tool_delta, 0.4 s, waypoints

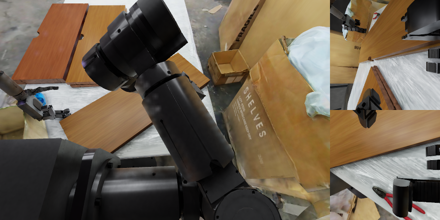R 95 630 377, -59 80 -11, -81 -56 19, 124, tips -62 -29 152, -102 -168 146, -79 -191 142, -6 -90 63. L -541 649 372, 73 23 65, 23 81 -54, 122, tips -61 50 146, -92 187 128, -70 213 122, -11 105 32. Camera 758, 2 90 44, 100 -2 0

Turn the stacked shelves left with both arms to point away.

R496491514500500500501t501499500i499499500m499499500r500500500 L499500498499501500502t500501500i500500500m500499500r500500500
